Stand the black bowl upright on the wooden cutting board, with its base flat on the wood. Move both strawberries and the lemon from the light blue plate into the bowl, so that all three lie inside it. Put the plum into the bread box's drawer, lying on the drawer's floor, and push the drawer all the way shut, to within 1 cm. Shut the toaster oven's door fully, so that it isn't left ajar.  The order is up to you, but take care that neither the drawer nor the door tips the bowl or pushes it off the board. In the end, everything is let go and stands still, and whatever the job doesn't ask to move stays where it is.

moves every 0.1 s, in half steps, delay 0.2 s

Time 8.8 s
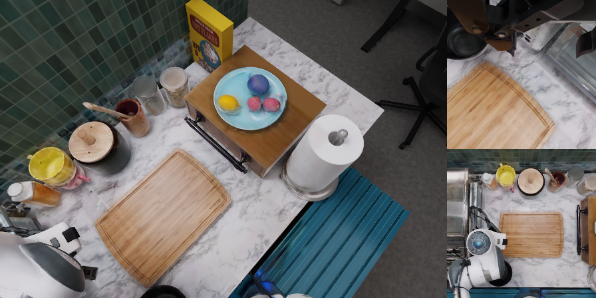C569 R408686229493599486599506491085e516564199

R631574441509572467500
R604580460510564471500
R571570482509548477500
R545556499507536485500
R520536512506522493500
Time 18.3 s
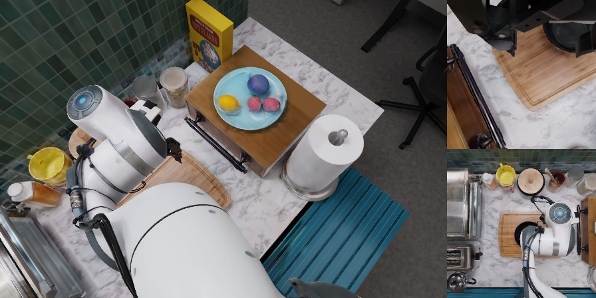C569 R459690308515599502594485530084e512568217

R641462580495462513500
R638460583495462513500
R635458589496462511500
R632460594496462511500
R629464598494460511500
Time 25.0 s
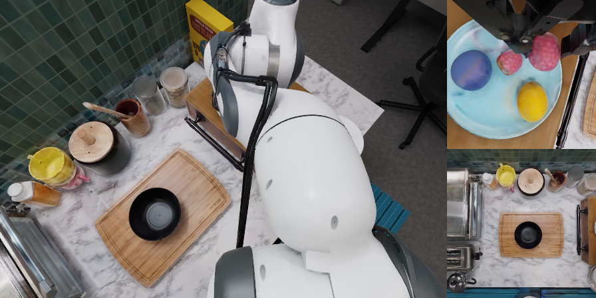C569 R517681349498600499546502589045e522573234

R382496370503500495490
R383494372505500495490
R383494376505500495490
R382494380506500493490
R383494384506502493490
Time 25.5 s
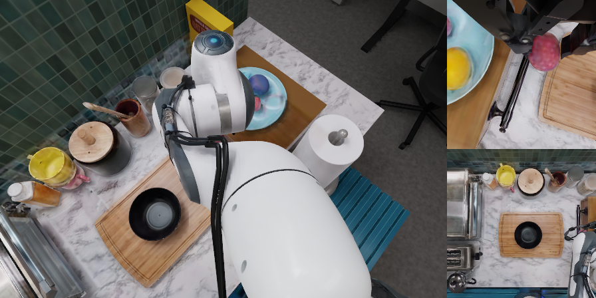C569 R489686325498600497543504590045e521567219

R382496388507502493490
R381496392507502495490
R381496394507500495490
R380496398507500495490
R376496399507502495490
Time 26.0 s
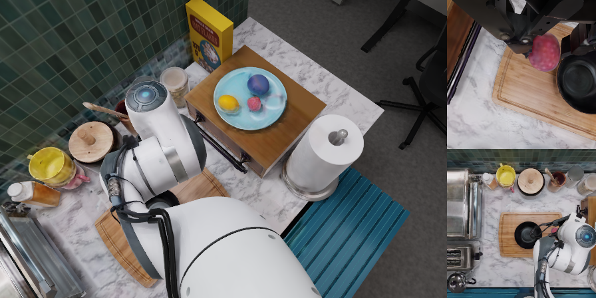C569 R463690300498600497541503591045e520565209

R386510411505502497490
R395526423505502497490
R426556452505502497490
R448582475505504497490
R473604501503504496490
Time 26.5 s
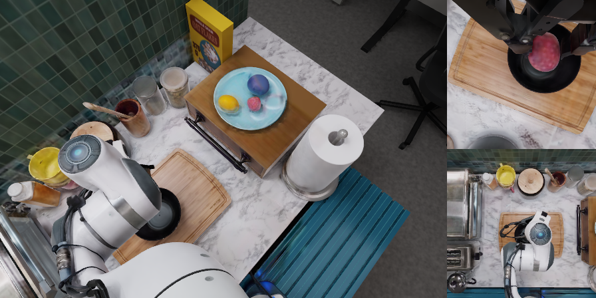C569 R440694279499600498539502592045e516565206

R489614516503504496490
R493600523503504496490
R493584525503504496490
R492562527505504497490
R492544527505504497490
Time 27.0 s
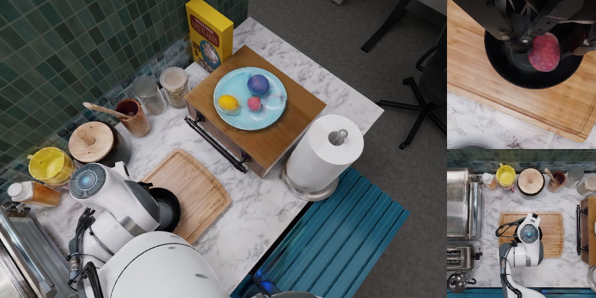C569 R436715274499600498539502592045e508568214

R494530527505502497490
R495522525
R494510527
R494500527505504497490
R495494525505504497490
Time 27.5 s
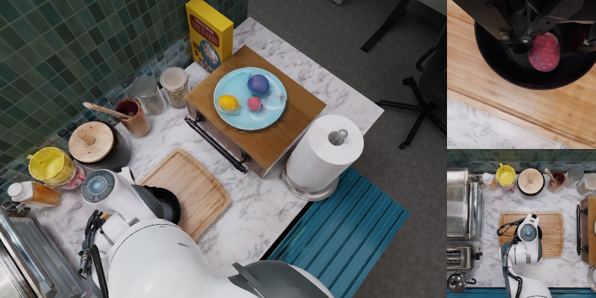C569 R436725274499600498539502592045e503571220

R493490525505504497490
R493488525
R493488525
R491488523
R494492517
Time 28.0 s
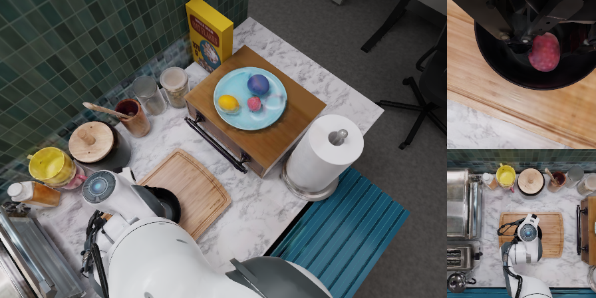C569 R436725275500600499540501592045e503571221

R498496508
hold
R505502497
R503502496
hold
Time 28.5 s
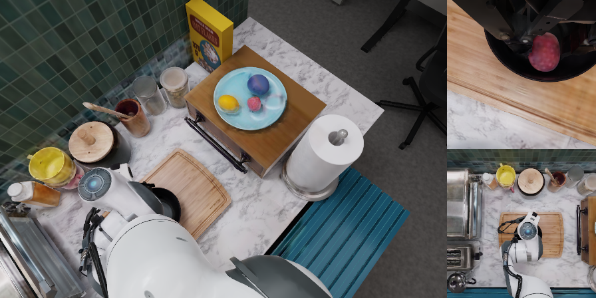C569 R435724278500600501541499591045e502571221

hold
hold
hold
R500498500500498500514
R500498500500498500512
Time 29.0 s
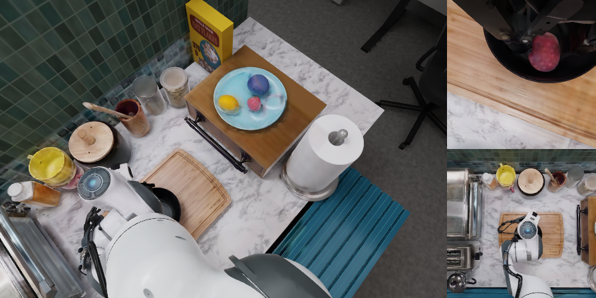C569 R435724277501600500541500591045e502572222

R500498500500498502512
R500498498500498502507
R500478498
R500460498
R502410498
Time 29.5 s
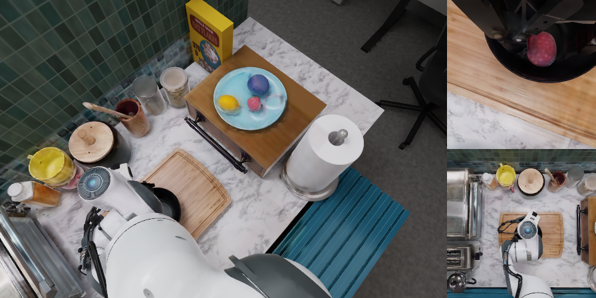C569 R435724278501600500541500591057e503571221

R502364498
R516330509500500502528
R533314519499502504528
R566340546499512504525
R593374572499522504516
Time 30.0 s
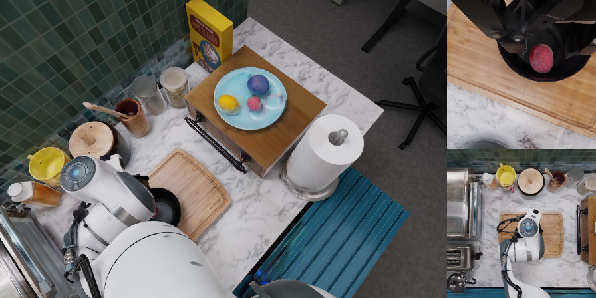C569 R435708280502600501541499591064e508568215

R618420594497526505507
R625452605497528505500
R624472611495528505500
R620476610495528505500
R614476613495526503500
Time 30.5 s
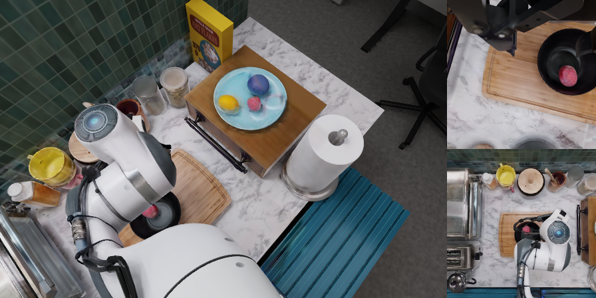C569 R455686297502600502554497584084e519565207

R611476617497526504500
R608476620497526504500
R609478625497526504500
R611480627497526504500
R610480629497526504500
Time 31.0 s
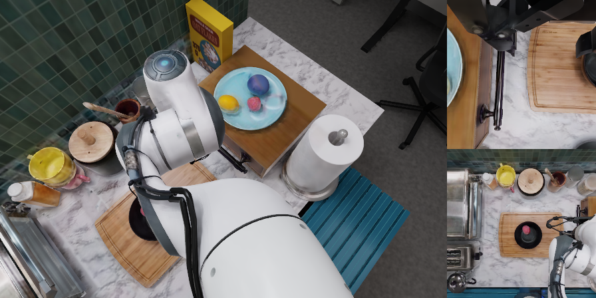C569 R480681318502600501569498572084e521565213

R610484631497526505500
R607488634497526505500
R607500636497526505500
R608510639497526505500
R598522630497522504500
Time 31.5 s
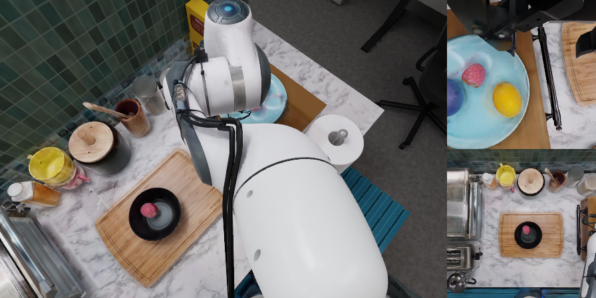C569 R505676340502600501581498558084e521569225

R587530624497520504500
R560530598497514504500
R535526577499510506500
R510518551499504506500
R496510532
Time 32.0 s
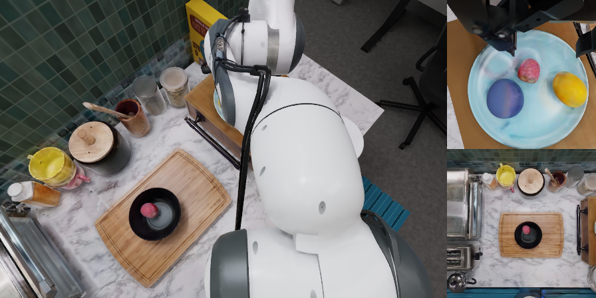C569 R525678359503600500589498545084e521577241

R488504518
R487500512
R488502510501498506500
R488504508501498506500
R493506507
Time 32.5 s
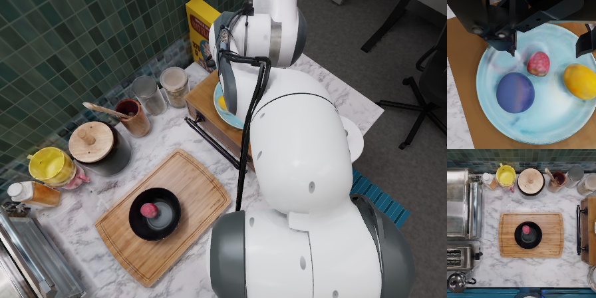C569 R526679363503600500590498543084e521581246

R497506505
R499504504
hold
hold
hold
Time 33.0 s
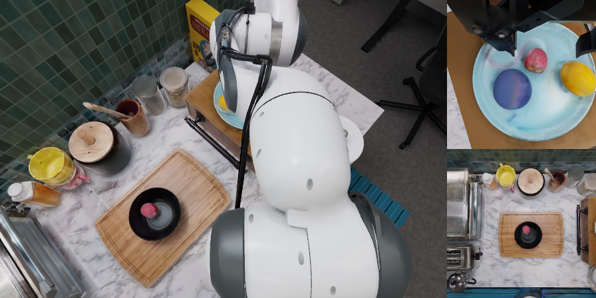C569 R525680364500600500590500544084e521581247

hold
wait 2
R500514498500500500485
R500530498500500500485
R500558498500500500487
R500584500
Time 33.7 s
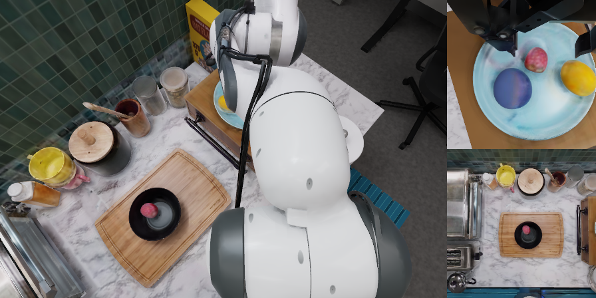C569 R525680364500600500590500544077e521582247

R502594502
R502592502
R500570502
R498548502
R496526501
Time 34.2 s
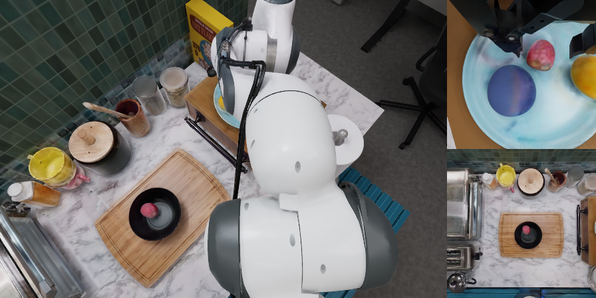C569 R526694364501600498590500544069e520584250

R494512501
R494504501
R494504501
R494504499504500501460
R495504497504500501460
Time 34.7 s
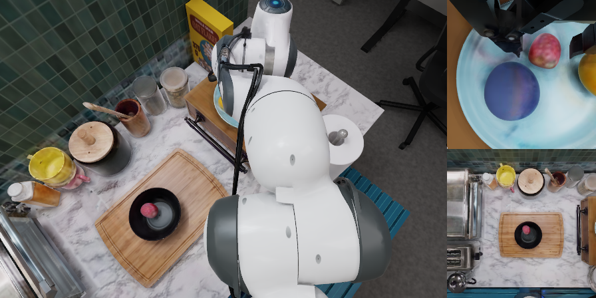C569 R526698364501600498590500544069e520586252

R495502495502500500460
R497498493502500500460
R499496494500500500460
R499496494500500500460
R501496496500500500460
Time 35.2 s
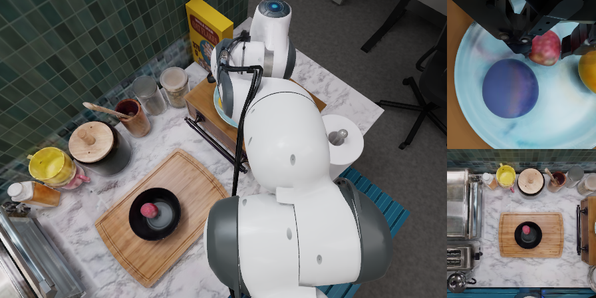C569 R525699365500600500590500544046e520585251

R502496500500500500460
hold
hold
hold
hold
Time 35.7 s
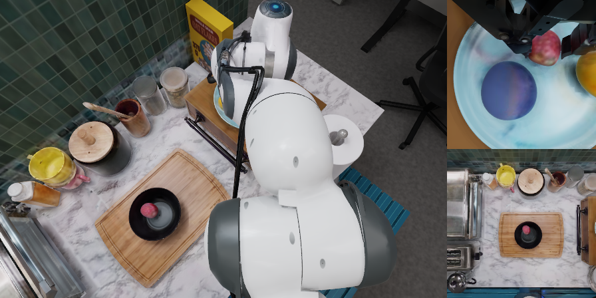C569 R525698364500600500590500544046e520584250

R502482502
R502462502
R498418498
R496378491
R473376462496506497490
R454390435496514497490
R423438396495522497490
R399482367495526497490
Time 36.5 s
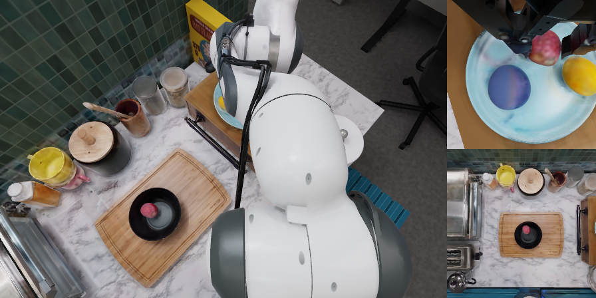C569 R523684363499600502590501544046e521580245

R387512344495530495490
R386524338497530495490
R388526338501532496490
R392522341502532498490
R395520344502532498490
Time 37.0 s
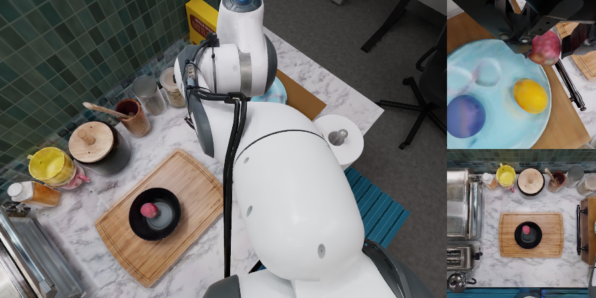C569 R503680342499600499595501530046e520571229

R399518347502532498490
R398516350503532496490
R398516352503534496490
R397516356504534499490
R396516360504534499490
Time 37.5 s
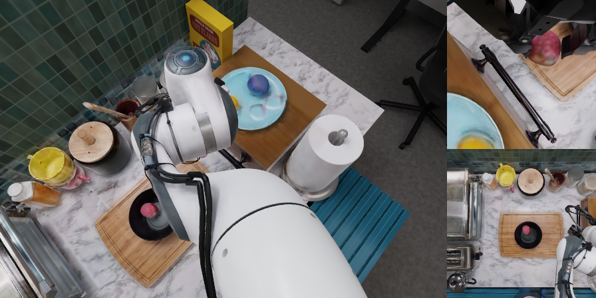C569 R480684314500600498599501512046e522565212

R398516363504534499490
R397516365504534499490
R395516366502534498490
R392518368502534500490
R402534382502532502490
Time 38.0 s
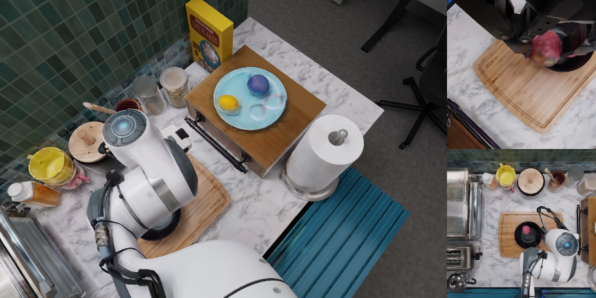C569 R459688287501600499600499494046e524564200

R411552398501530504490
R437580428499522504490
R458600455497516504490
R475616481496512501490
R483626494496510501490
